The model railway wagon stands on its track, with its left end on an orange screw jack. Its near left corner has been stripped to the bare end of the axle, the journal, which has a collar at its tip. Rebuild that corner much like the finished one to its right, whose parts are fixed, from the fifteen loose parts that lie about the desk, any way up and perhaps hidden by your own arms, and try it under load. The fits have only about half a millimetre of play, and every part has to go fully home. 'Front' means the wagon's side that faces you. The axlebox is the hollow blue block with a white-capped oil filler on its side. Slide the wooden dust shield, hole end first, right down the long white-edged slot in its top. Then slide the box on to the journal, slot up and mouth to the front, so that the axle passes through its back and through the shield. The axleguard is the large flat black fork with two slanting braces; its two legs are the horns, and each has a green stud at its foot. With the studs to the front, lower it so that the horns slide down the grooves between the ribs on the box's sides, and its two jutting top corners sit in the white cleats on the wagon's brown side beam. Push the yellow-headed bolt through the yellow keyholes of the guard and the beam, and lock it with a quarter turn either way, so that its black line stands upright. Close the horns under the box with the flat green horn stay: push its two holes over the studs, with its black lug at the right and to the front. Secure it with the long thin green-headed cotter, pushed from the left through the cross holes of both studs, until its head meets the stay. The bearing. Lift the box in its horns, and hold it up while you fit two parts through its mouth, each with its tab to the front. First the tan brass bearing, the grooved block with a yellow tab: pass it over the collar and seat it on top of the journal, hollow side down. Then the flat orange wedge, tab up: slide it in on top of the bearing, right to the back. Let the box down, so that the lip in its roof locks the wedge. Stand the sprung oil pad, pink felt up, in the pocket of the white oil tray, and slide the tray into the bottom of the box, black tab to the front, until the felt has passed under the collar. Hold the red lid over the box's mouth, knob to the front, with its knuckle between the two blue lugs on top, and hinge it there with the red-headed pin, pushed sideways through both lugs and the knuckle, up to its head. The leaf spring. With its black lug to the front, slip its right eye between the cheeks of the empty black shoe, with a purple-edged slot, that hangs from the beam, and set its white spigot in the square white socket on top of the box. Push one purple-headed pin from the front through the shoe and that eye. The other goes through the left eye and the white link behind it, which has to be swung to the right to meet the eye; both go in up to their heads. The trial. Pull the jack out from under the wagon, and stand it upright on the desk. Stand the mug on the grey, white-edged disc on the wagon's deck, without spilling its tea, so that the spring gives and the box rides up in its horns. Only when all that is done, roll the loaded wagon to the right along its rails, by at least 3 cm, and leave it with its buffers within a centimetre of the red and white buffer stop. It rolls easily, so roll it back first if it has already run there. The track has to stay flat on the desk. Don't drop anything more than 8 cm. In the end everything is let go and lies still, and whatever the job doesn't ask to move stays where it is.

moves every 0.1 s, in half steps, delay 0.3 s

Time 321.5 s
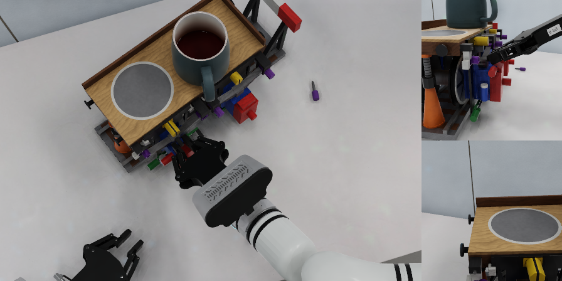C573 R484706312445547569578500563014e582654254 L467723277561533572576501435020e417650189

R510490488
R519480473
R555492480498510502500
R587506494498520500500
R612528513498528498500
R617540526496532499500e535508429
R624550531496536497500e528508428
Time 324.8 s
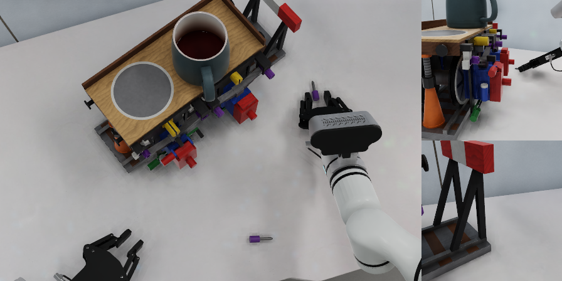C573 R544730341492552585600500509028e586656245 L467723277561533572576501435020e417650189

hold
R498504500500500500472
R498506500500500500472
R500502500500500500484
R500502498498500500492
R500482498498500500491
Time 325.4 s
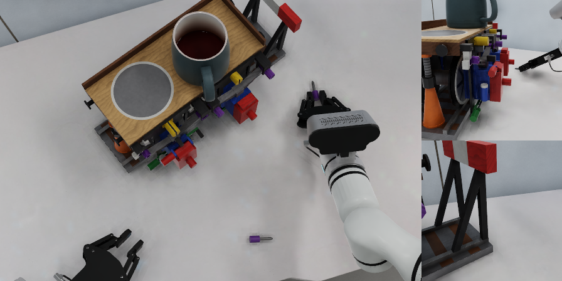C573 R543731341492552585600500509013e586656245 L467723277561533572576501435020e417650189

R500462500500500502491
R503434484502496500491
R509420465502494500491
R495422440504486501491
R484426422506478501491
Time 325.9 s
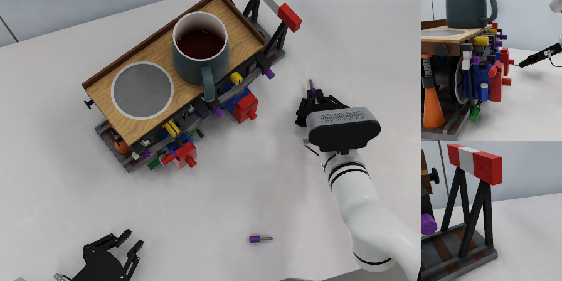C573 R542725340490553585599500511010e589655244 L467723277561533572576501435020e417650189

R460434417508472501491
R447442423508470499491
R424452429510466502491e519492461
R412458435511464504491e509498465
R402480445509466504491
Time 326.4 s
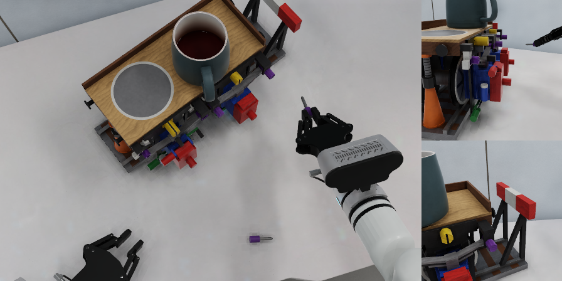C573 R535708325475549584596502527010e603650236 L467723277561533572576501435020e417650189

R393492462509466504491
R404510490509474504491
R419518509508482503491e452528516
R445510522504490501491
R460500527
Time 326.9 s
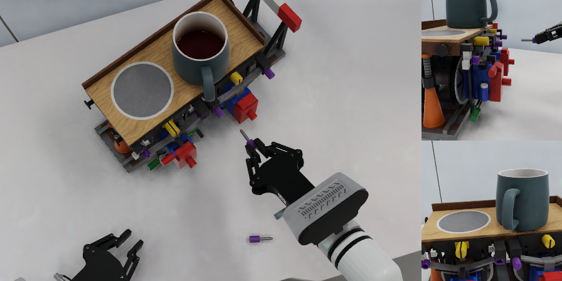C573 R509701309447541574582501558010e603650233 L467723277561533572576501435020e417650189

R482496521
R491496506
R498496502
R500498500
hold
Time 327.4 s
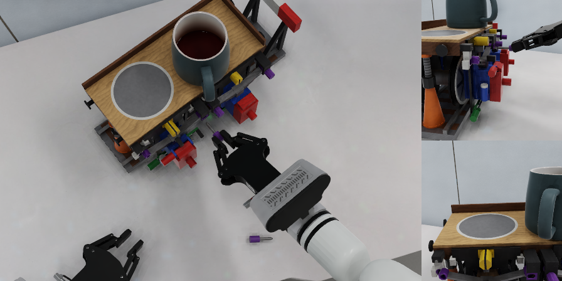C573 R499704313442539572578501563010e596654238 L467723277561533572576501435020e417650189

hold
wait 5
R497498506
R494498511
R494498513
R494500511500502498491
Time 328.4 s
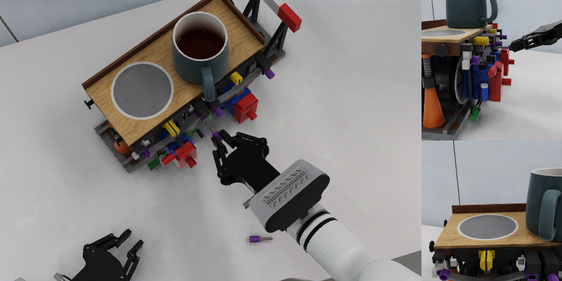C573 R499703313442539572578500563010e595654238 L467723277561533572576501435020e417650189

R492500511
R490502508
R495502505
hold
hold
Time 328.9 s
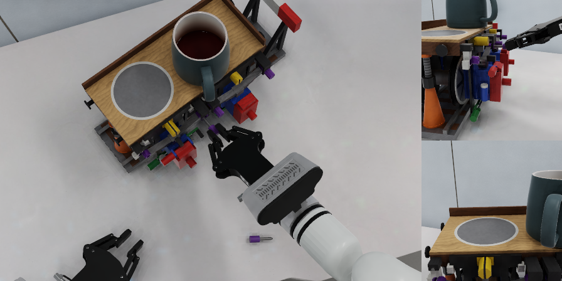C573 R497703316443539573578499562010e594654240 L467723277561533572576501435020e417650189

hold
R497500504
R492500509
R492500511
R492500509
R492500509
R492500511
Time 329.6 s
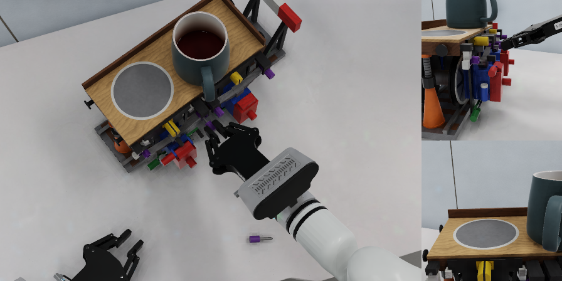C573 R496703317443539572578500562010e592654242 L467723277561533572576501435020e417650189

R495500507
hold
hold
hold
R498500502500500500514
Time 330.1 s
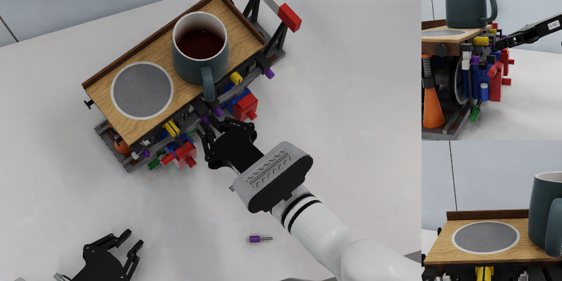C573 R494703319443539572578500562010e591655244 L467723277561533572576501435020e417650189

R498500502500500500508
R500500502500500500505
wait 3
R511494486
R521486473
R530490457480516507500
R537496446461532511500
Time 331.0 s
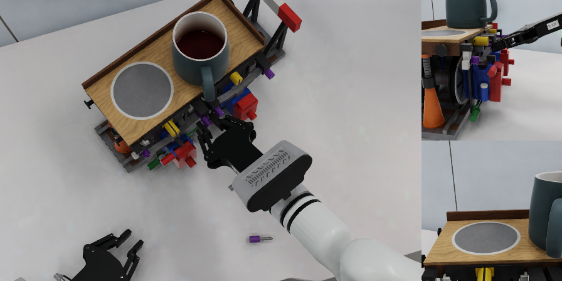C573 R494703319443539572578500562018e591655244 L467723277561533572576501435020e417650189

R523508441441548520500
R515518444431558524500
R503518440430564526500
R500516437432568524500
R498516436437572521500
